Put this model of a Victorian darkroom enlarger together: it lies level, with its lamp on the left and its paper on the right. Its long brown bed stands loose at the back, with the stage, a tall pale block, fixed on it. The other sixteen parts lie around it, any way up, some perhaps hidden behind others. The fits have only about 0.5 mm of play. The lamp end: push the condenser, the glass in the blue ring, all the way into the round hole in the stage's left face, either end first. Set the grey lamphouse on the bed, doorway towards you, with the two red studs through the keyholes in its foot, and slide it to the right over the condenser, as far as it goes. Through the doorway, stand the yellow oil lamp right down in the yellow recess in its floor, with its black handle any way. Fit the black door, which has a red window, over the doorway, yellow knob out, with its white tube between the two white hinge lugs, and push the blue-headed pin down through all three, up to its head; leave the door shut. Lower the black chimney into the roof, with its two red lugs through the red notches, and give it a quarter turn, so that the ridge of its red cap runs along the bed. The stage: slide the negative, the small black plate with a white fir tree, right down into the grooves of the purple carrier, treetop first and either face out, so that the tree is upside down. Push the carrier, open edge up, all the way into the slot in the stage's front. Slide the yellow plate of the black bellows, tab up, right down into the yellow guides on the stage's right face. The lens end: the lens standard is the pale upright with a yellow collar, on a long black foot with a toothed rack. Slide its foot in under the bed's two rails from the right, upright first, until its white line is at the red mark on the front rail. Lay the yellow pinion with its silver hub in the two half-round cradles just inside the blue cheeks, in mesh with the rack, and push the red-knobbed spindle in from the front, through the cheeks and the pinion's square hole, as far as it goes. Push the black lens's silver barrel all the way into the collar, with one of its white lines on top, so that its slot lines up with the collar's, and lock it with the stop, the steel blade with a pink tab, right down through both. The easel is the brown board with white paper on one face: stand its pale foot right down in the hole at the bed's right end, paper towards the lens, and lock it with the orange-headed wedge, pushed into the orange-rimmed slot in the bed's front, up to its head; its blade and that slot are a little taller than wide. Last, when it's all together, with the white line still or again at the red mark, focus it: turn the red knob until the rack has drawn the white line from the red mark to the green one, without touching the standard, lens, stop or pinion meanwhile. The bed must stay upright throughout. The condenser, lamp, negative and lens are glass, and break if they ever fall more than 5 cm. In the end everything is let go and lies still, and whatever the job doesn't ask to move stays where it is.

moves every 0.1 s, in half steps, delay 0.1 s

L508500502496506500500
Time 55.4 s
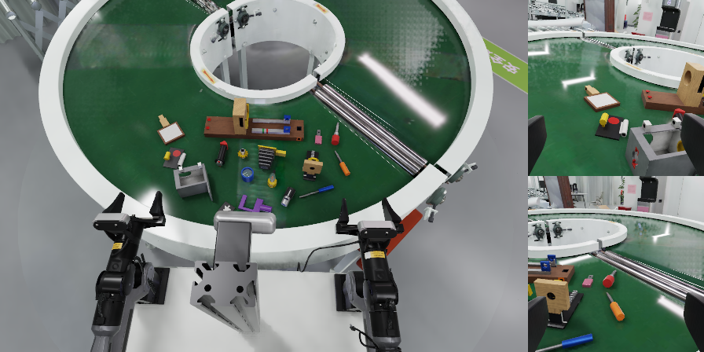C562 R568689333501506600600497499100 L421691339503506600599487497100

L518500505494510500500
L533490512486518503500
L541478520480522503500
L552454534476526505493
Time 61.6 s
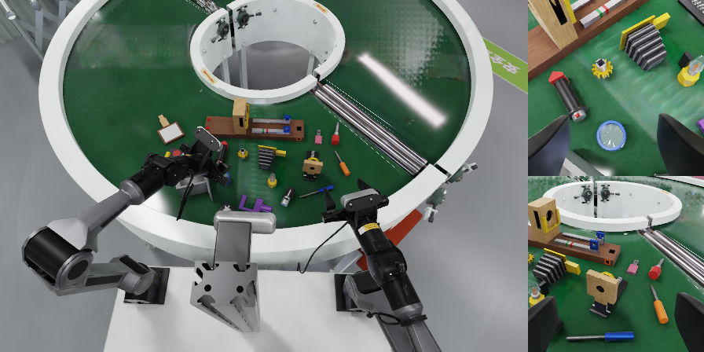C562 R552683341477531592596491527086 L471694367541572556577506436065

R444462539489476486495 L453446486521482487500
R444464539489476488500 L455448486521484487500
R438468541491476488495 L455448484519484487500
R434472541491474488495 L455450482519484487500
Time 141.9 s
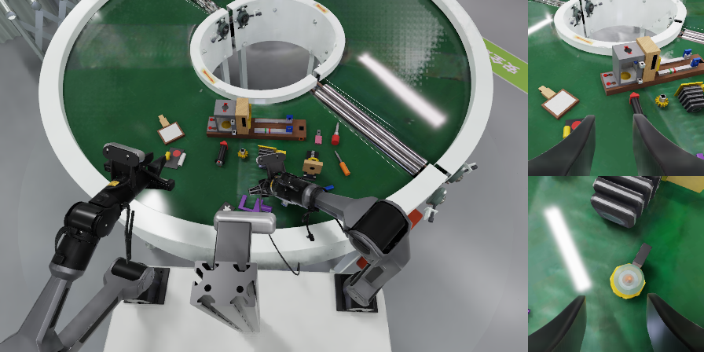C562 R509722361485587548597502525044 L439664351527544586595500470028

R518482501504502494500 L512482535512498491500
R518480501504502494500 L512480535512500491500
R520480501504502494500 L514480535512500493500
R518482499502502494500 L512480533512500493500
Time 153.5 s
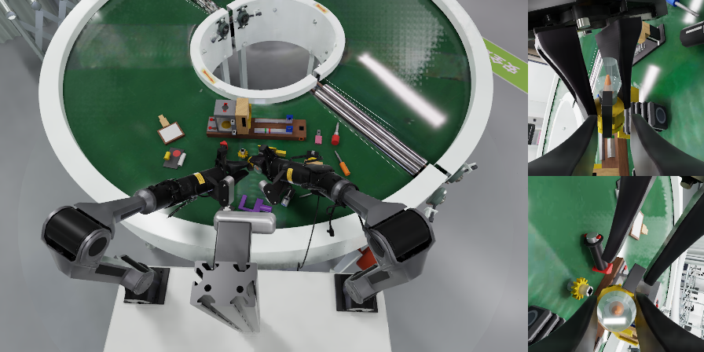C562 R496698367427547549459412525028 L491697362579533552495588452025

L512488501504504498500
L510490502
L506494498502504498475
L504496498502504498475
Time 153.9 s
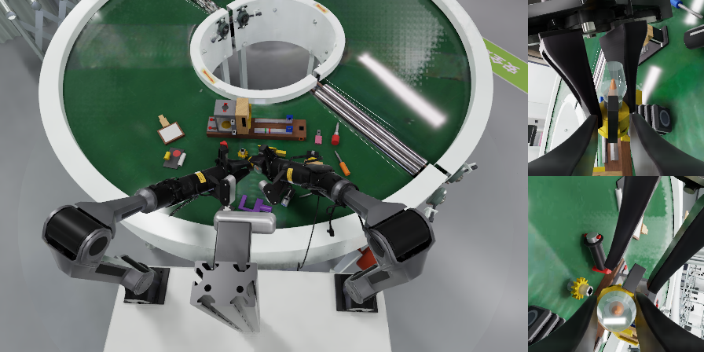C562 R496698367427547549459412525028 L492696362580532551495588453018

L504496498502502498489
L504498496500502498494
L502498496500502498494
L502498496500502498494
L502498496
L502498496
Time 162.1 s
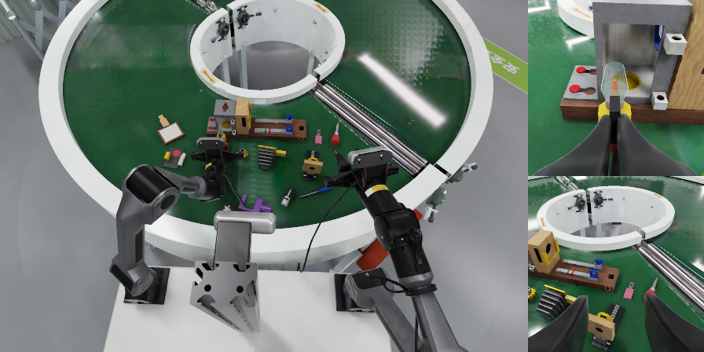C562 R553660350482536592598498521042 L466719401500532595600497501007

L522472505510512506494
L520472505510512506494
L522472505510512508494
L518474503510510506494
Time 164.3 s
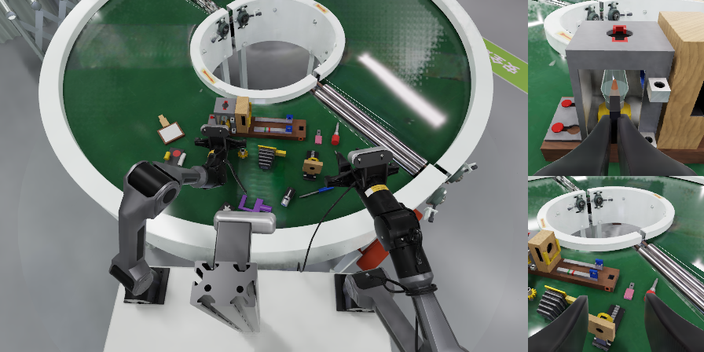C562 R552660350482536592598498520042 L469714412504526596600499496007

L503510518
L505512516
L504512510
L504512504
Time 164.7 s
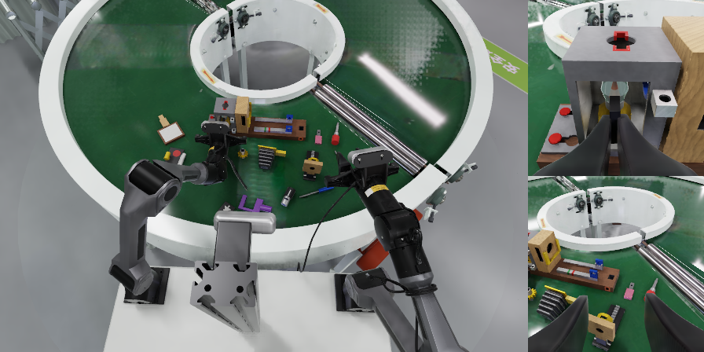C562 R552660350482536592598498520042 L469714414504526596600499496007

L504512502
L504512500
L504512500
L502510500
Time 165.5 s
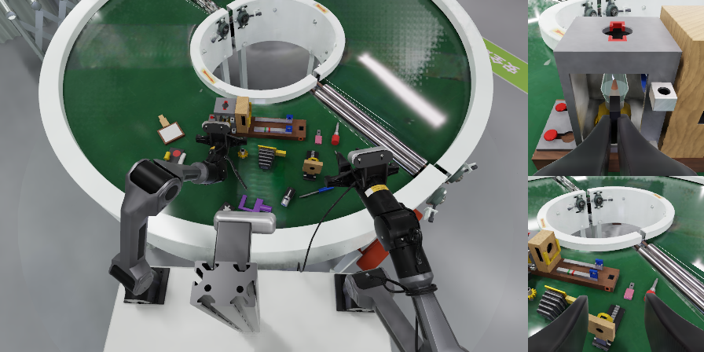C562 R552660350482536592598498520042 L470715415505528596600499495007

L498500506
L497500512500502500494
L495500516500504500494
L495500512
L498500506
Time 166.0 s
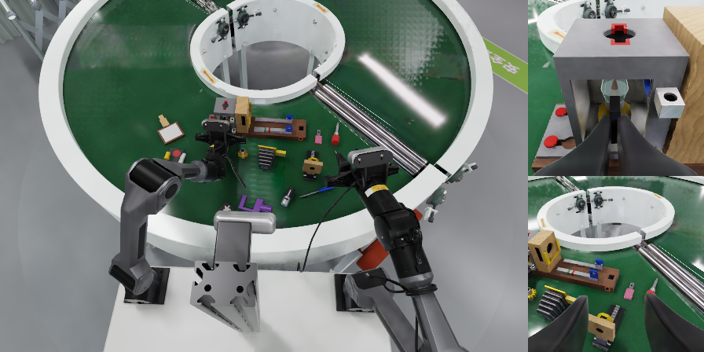C562 R552660350482536592598498520042 L469716416506528596600501494007

L500498502
hold
hold
L502500500502500496494
hold
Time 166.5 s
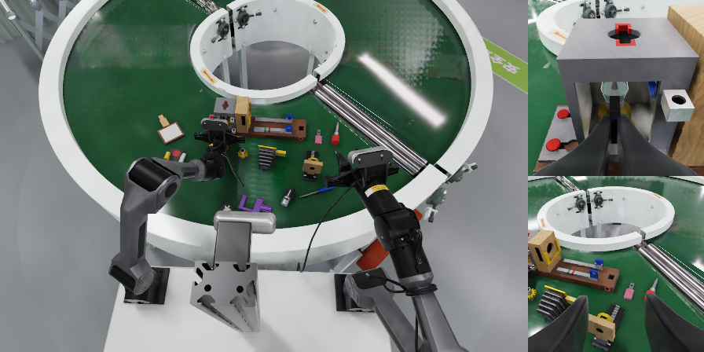C562 R552660350482536592598498520042 L468716417506528596600501493007

hold
hold
hold
hold
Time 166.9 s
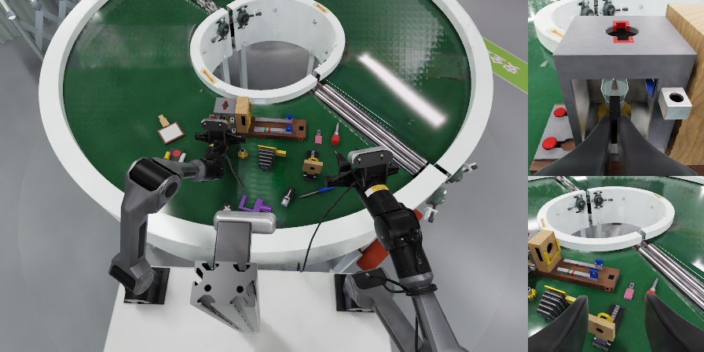C562 R552660350482536592598498520042 L469716417507528596600499493007

L500500500
L500502500
L500504500
L500506498
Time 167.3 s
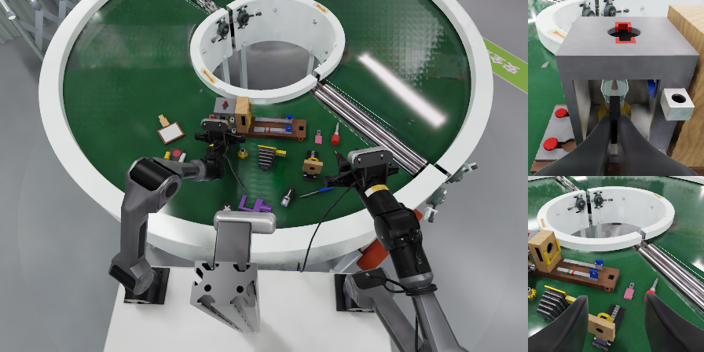C562 R552660350482536592598498520042 L469716417507528596600499493007

L502508498
L502508498
L502510498
L502512496
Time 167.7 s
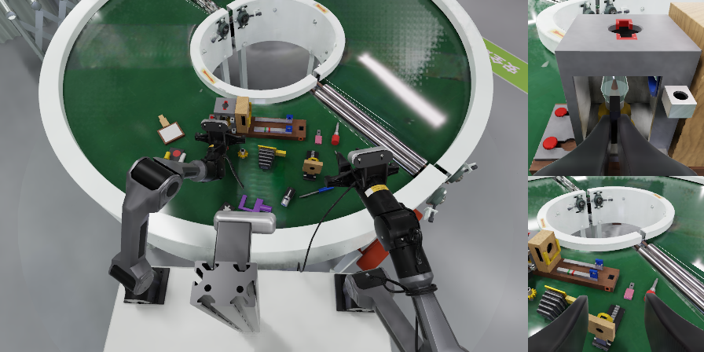C562 R552660350482536592598498520042 L469717417506527596600499494007

L502512496
L502510496
L502510496
L502510496
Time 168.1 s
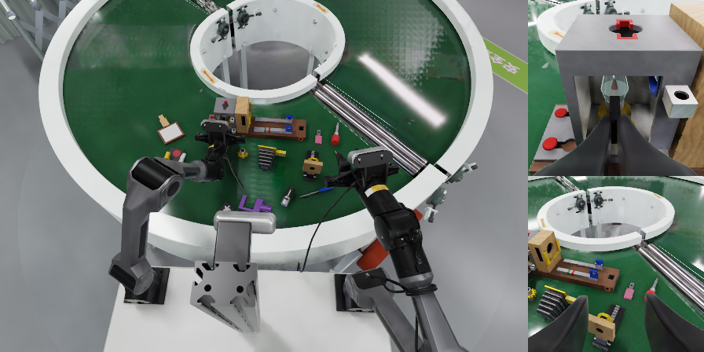C562 R552660350482536592598498520042 L469717417506526596600499494007

L502510496
L502510496
L502510496
L502510496
L502508496
L502508496
L502508496
L500508496
L500508498
L500506498
L500506498
L500506498
L500506498
L500506498
L500506498
L500506498
L500506498
L498496502
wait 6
L500498500
L500496500
L500496500502500500523
L502498500502500500523
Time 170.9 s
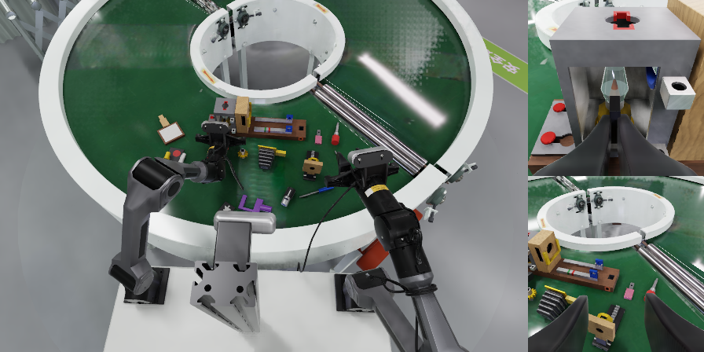C562 R552660350482536592598498520042 L469718417507527596600499493010

L500494500502500500516
L500486504
L500486504506500498500
L500486504506500500500
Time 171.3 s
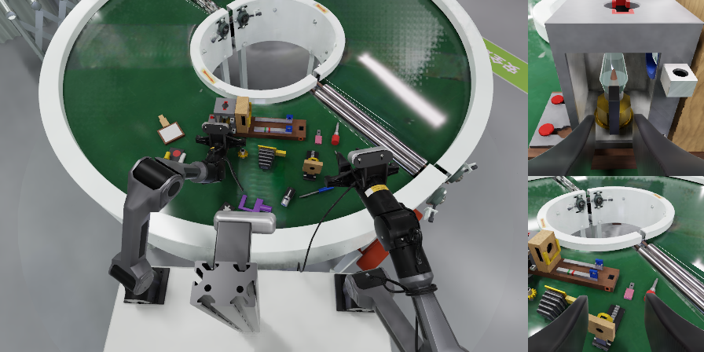C562 R552660350482536592598498520042 L469720416507529595600499493028

L500486504
L498488504
L498490502
L500492502
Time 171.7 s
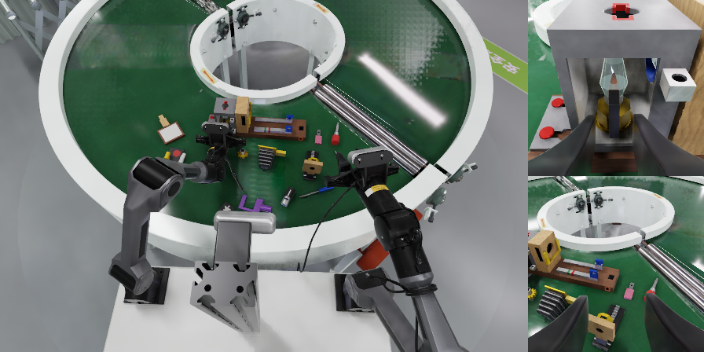C562 R552660350482536592598498520042 L469719416507528596600499493028

L500494502
L500496502
L500496502
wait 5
L499494486
L499492470
L495490442
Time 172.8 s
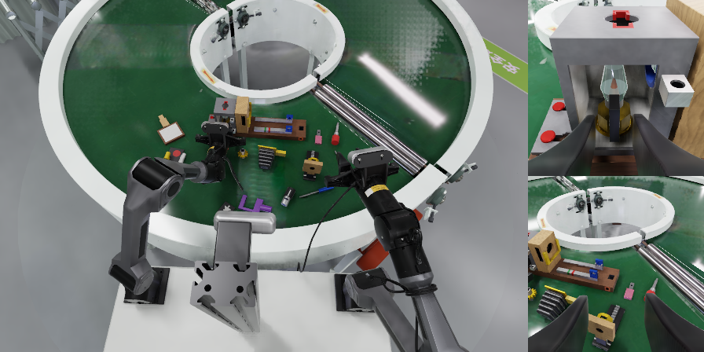C562 R552660350482536592598498520042 L469717416507526596600499493028

L494492422
L495498438
L474498461486504497500
L451496476474508495500
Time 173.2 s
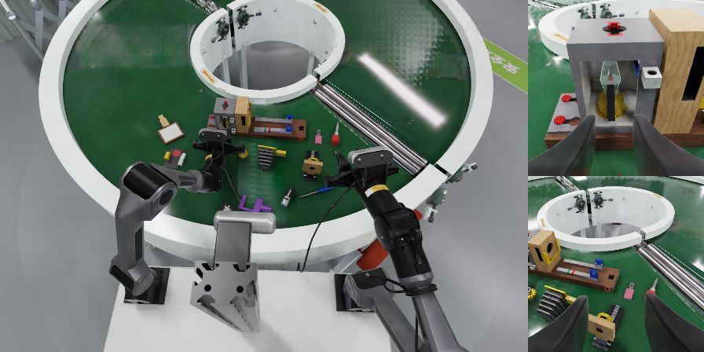C562 R552660350482536592598498520042 L469713407509525596600500491028

L444504493460512494500
L446518507452516496500
L450530510446516501506
L452528510446516503506
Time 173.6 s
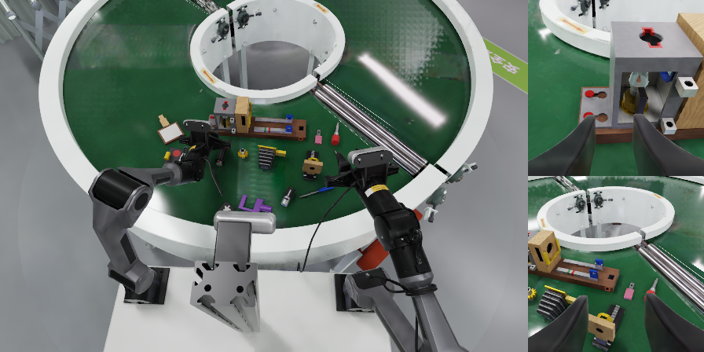C562 R552660350482536592598498520042 L459710407515541590599495486030

L446526501446512505500
L439526491444510507500
L435528477444508509500
L432530465444506511500
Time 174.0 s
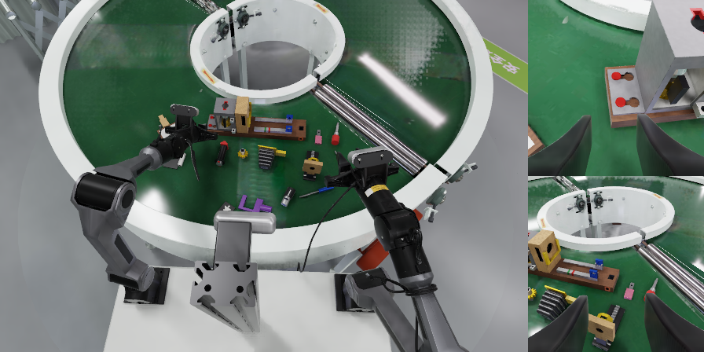C562 R552660350482536592598498520042 L449711409518563575598494481034

L430532453443504513500
L429534443443502513500
L454532452456500506500
L459534446458498506500
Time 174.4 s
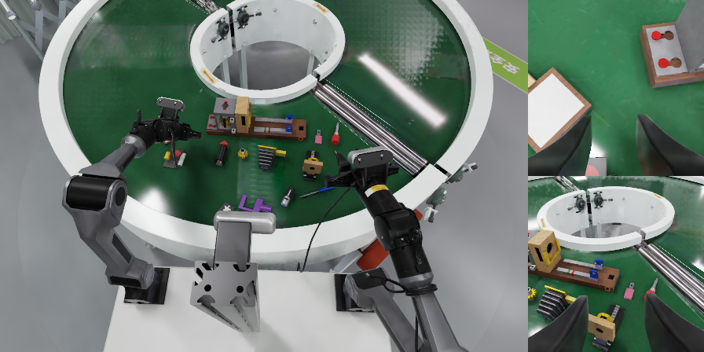C562 R552660350482536592598498520042 L436712405513581558598499479034

L461534442456498506500
L463534442458496504500
L467534443462496502500
L475536445464496500500
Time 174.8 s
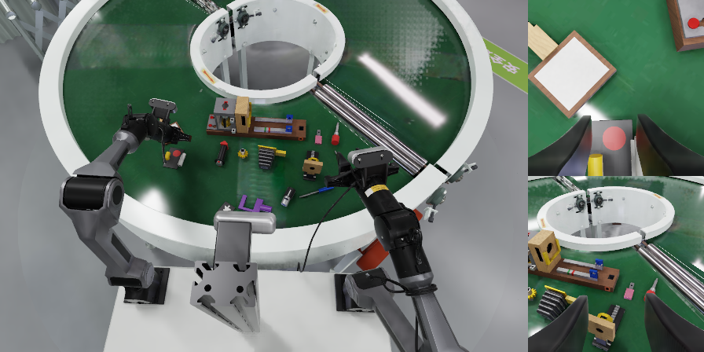C562 R552660350482536592598498520042 L429713399508589546598502479034

L481534447466496500500
L486532451470498499500
L492532456472498499500
L496532460476498497500
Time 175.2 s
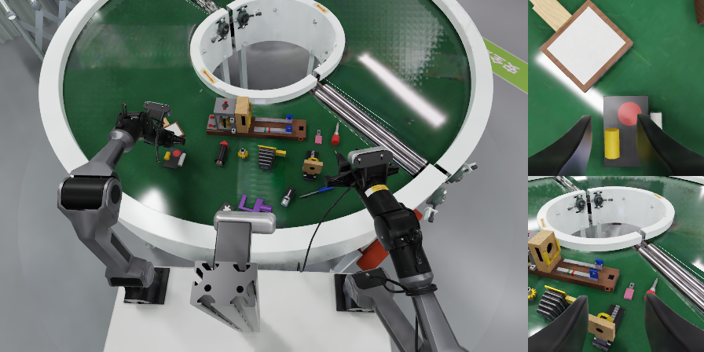C562 R552660350482536592598498520042 L424714395505592538598503480034

L496532460476498497500
L496534460476498497500
L496536456476498497500
L498538456476498495500
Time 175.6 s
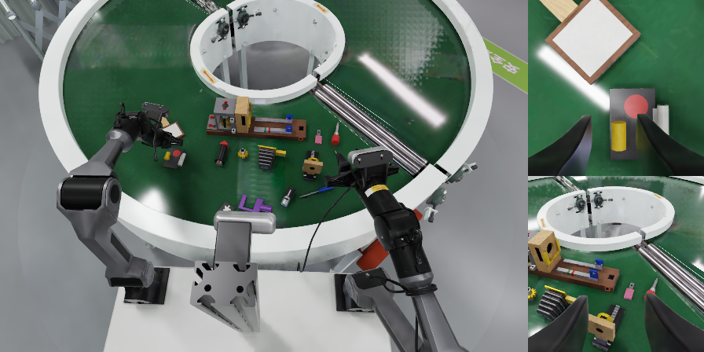C562 R552660350482536592598498520042 L422715394504593536598504481034

L502538458476498495500
L504538458476498495500
L508536460476498495500
L508536460476498495500
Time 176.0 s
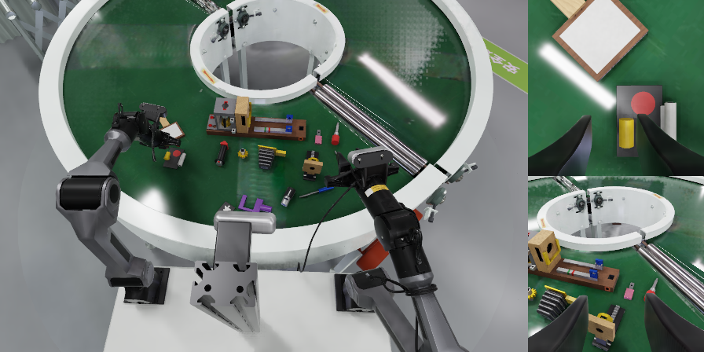C562 R552660350482536592598498520042 L420715394503593536598504481034

L510536459478500495500
L510536461478500495500
L508532466480500495500
L509524476486498495500
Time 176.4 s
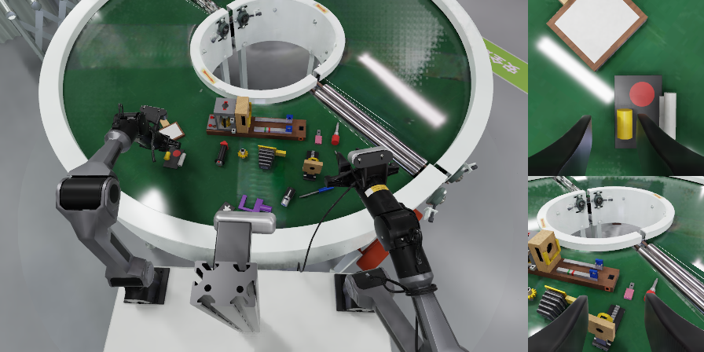C562 R552660350482536592598498520042 L421717391503595531598503481034

L507516486490498496500
L504510494
L502504498
hold
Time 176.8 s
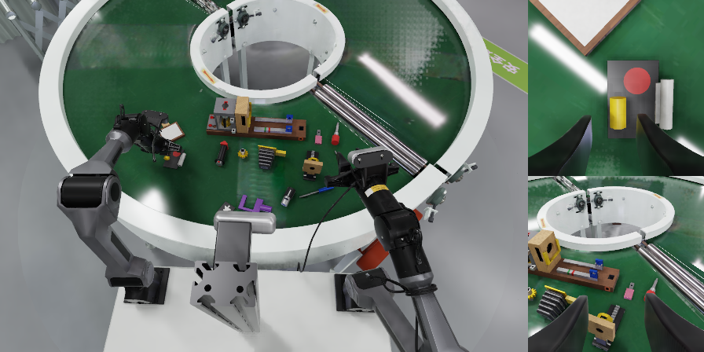C562 R552660350482536592598498520042 L421719389504596526598501481034

hold
hold
L504512506
L506526510502500498500
L507538516
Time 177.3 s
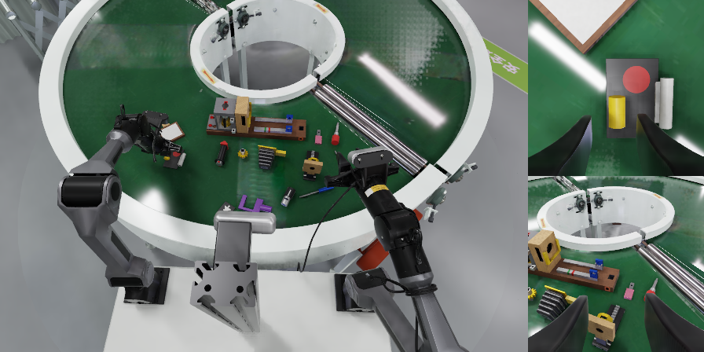C562 R552660350482536592598498520042 L421720389504597525598500481034

L509546518
L507532512
L504526510
L502522510
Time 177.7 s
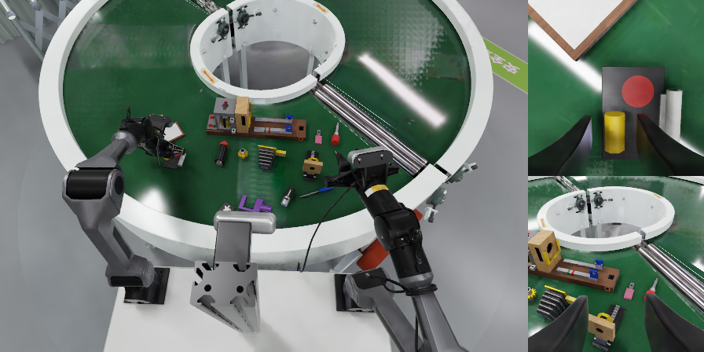C562 R552660350482536592598498520042 L422727391505597525598499482034

L502516508
L502508506
L502502504
hold
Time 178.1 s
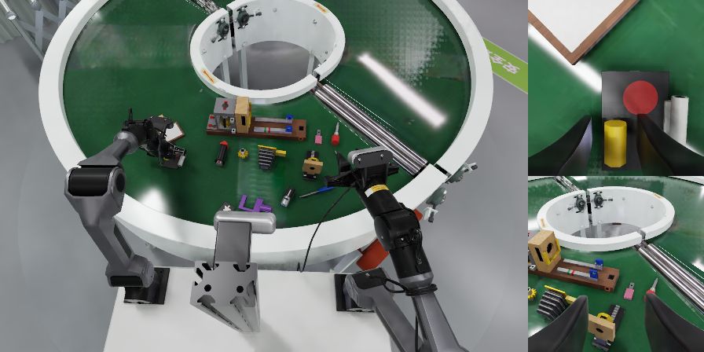C562 R552660350482536592598498520042 L422729391505597525598499482034

hold
L502500504
L502500502502500500466
L502500500502500500466
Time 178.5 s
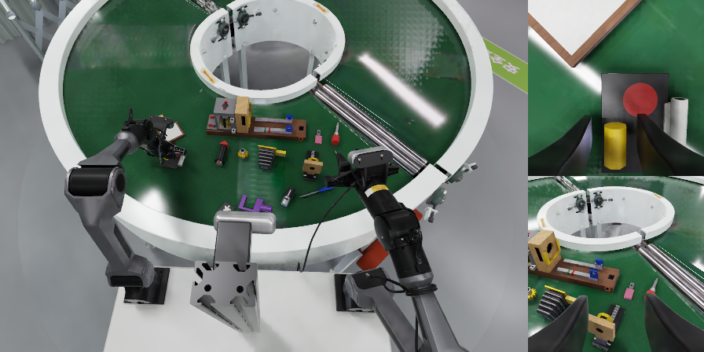C562 R552660350482536592598498520042 L422729392505596526598500482027

L502500500502500500481
L502500500500500500487
L502500500500500500487
L500500498500500500487
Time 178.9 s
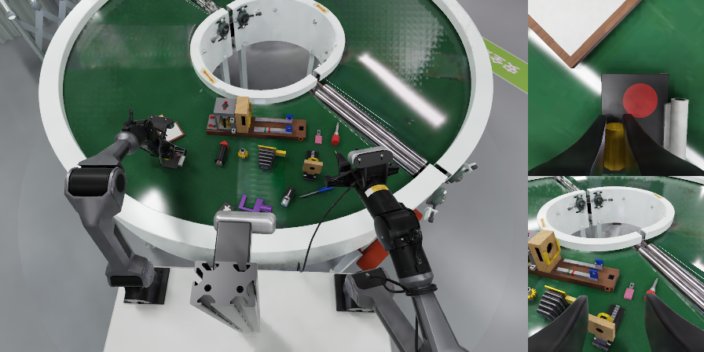C562 R552660350482536592598498520042 L423729392505596526598500482014

L500490498
L500480498
L500468498
L498458498
L498462502
L498470504
L496480504
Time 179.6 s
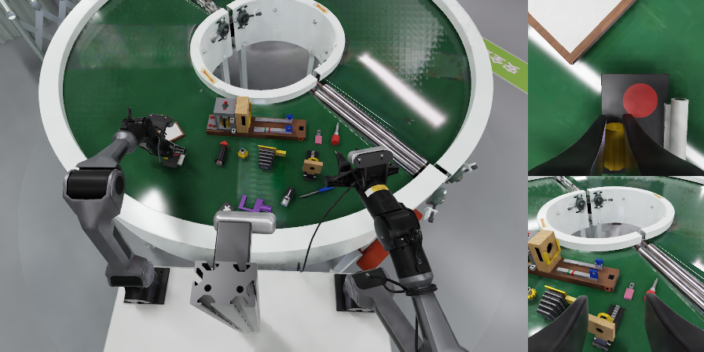C562 R552660350482536592598498520042 L423726391506597525598499481014

L496482504
L496482506
L496484506
L496486504
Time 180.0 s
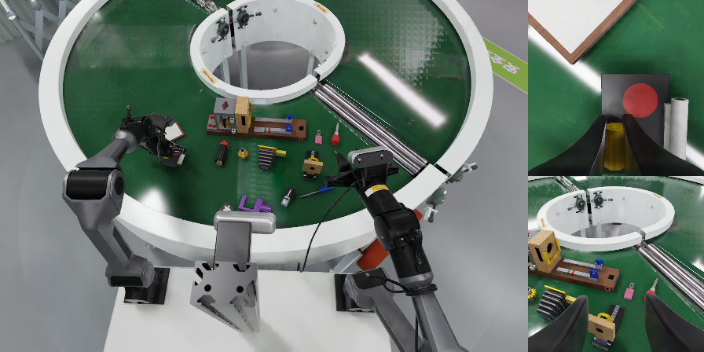C562 R552660350482536592598498520042 L423725391506597525598499481014

L496492502
L496496500
hold
hold
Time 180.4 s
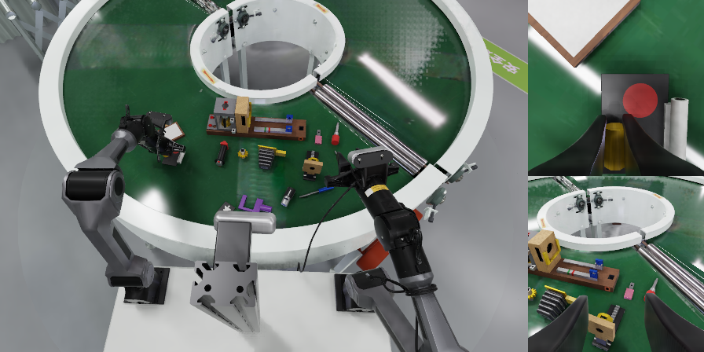C562 R552660350482536592598498520042 L423724391506596526598499481014

hold
L502492496500494500490
L506484492498490498490
L513482487496478498490
L523484485494472496490
L529488483492464496490
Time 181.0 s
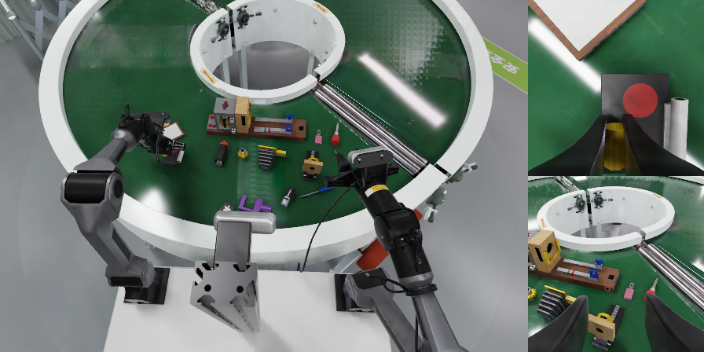C562 R552660350482536592598498520042 L424721390504597525599498490014

L529492481492458498490
L529494483494456498490
L527496483494454500490
L523498485496454500490
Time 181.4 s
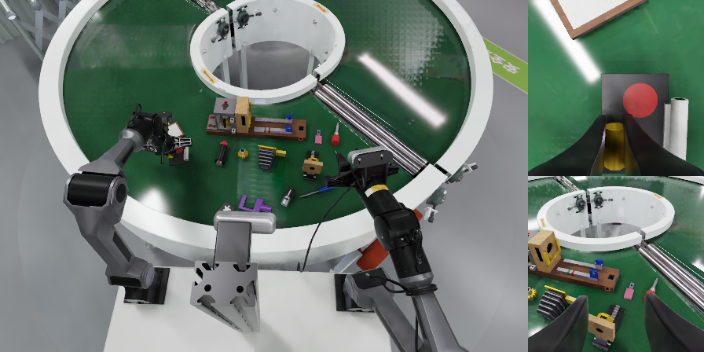C562 R552660350482536592598498520042 L428719387499597522599498514014

L523500485496454502490
L521502487498454504490
L519504487498454504490
L518508489500454504490
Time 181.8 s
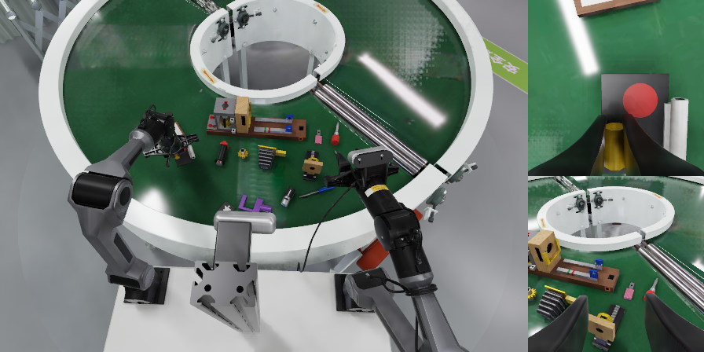C562 R552660350482536592598498520042 L433718386493598521592498540014

L515514487500454506490
L511526487500460506490
L508534490498470506490
L504536490498478508490
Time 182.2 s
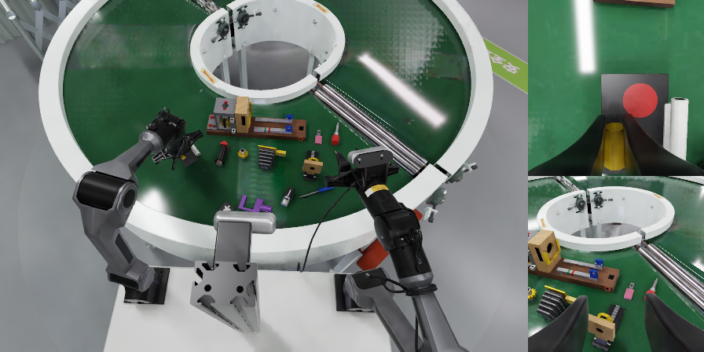C562 R552660350482536592598498520042 L436718385487597522578496562014

L500538490496488508490
L498538490496496508490
L496538490494500506490
L493538488494500506490
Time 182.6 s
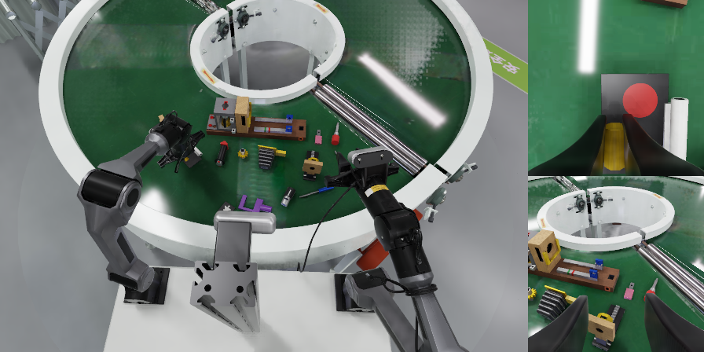C562 R552660350482536592598498520042 L437721384485596522572496569014

L493538488494502506490
L494532490494502506490
L494526490494504508490
L494522490494504508490
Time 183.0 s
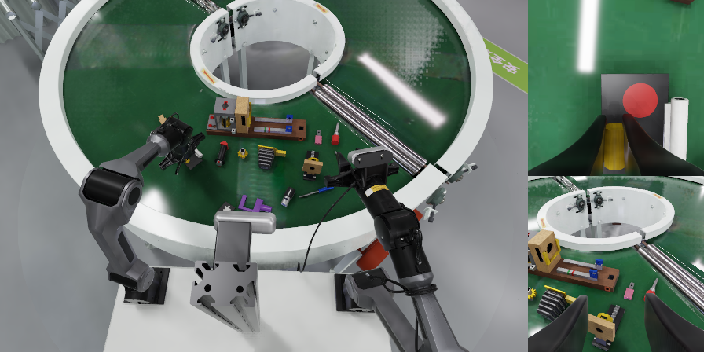C562 R552660350482536592598498520042 L437723384485596521571496570014

L494520490494504508490
L494520490494504506490
L494520490494504506490
L494518490494504506490
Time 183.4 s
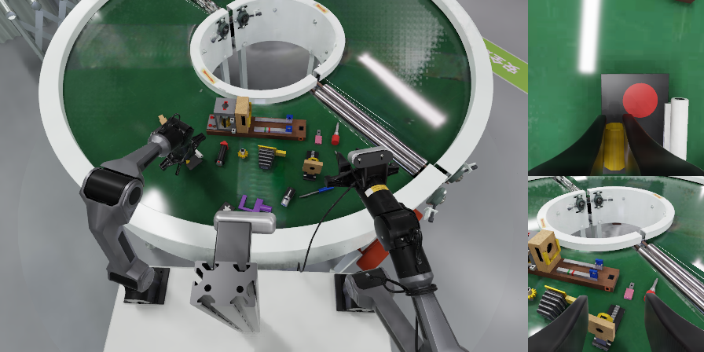C562 R552660350482536592598498520042 L437724384484596521571497570014

L496510494496504504490
L498504496
hold
hold
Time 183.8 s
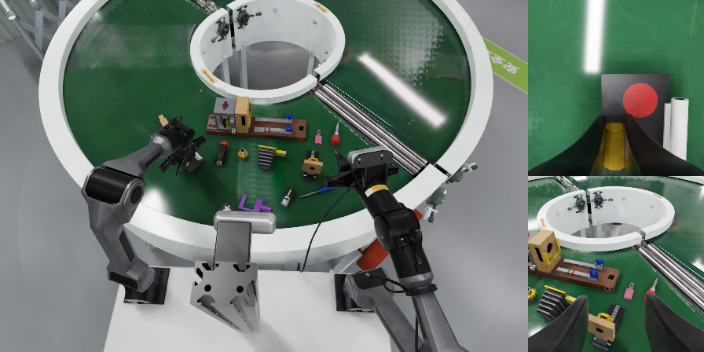C562 R552660350482536592598498520042 L437726383482596519572499569014

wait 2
L500506500
L498512498
L498516498498500502490
L498516498
L498516500
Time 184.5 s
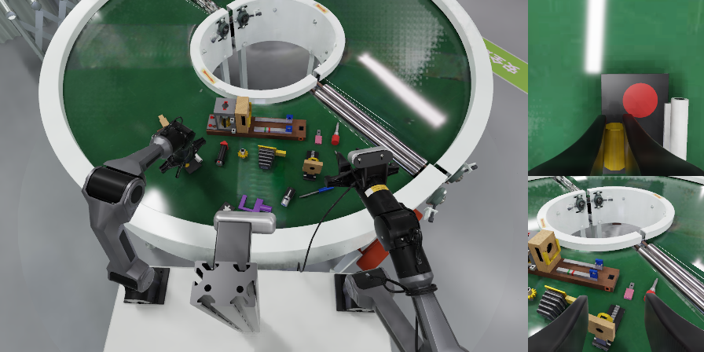C562 R552660350482536592598498520042 L436727383482596519573500568014

L500510500
L500506500
hold
hold
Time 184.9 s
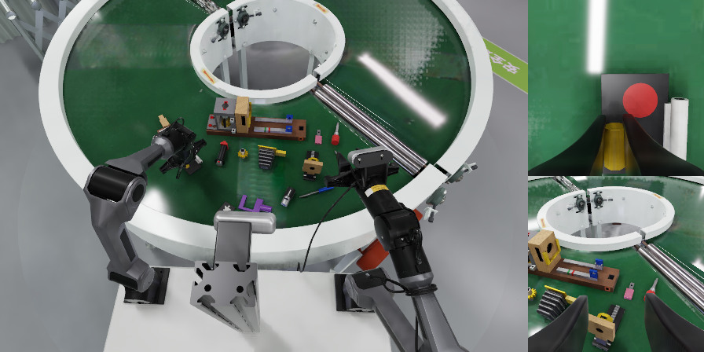C562 R552660350482536592598498520042 L436729383481596519573501568014

hold
L500502500500496500523
L500502500500498500523
L500500500500498500517
hold
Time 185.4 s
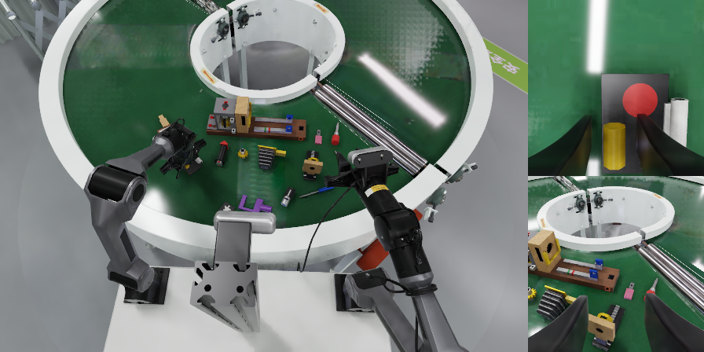C562 R552660350482536592598498520042 L436729383481596519572501569034

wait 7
L502486498
L506470494
L510448492
L512428489
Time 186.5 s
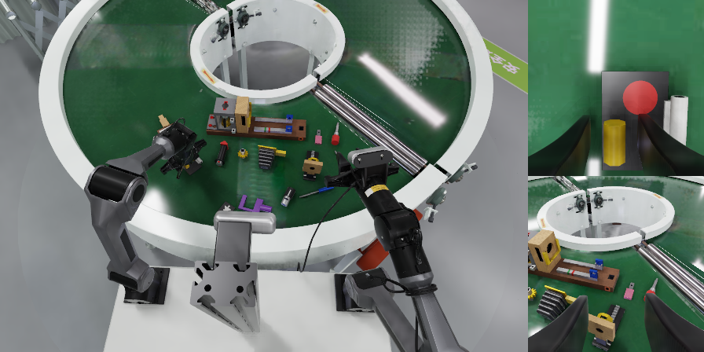C562 R552660350482536592598498520042 L437728382481596518572502569035

L516410495502504492500
L520402503501506486500
L517418517497514474500
L511438529494518464500
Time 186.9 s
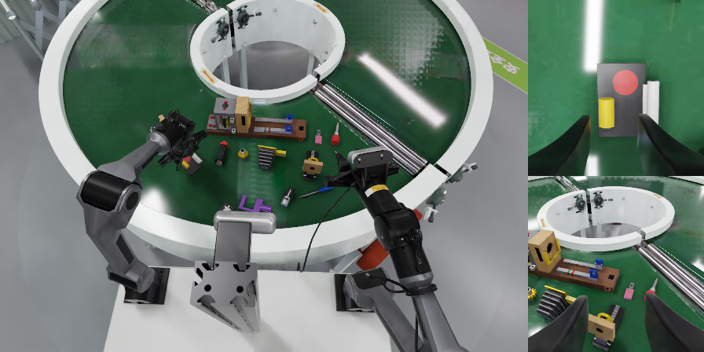C562 R552660350482536592598498520042 L439715382485597519574498568035

L497462530494520458500
L489476527496518454500
L481488517498518452500
L476492509500516450500
